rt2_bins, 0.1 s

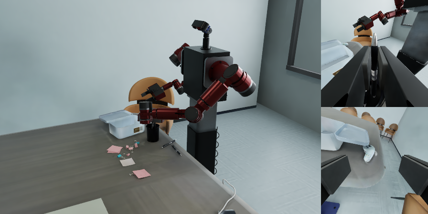R 284 -429 139, 92 0 -38, 11 -96 27, 78. L 363 37 176, -49 -84 -24, -86 50 0, 9. Camera 939 1740 890, -32 -88 -34, -94 34 0

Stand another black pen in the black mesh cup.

0 128 128 128 128 128 128 2 128 128 124 128 128 128 255
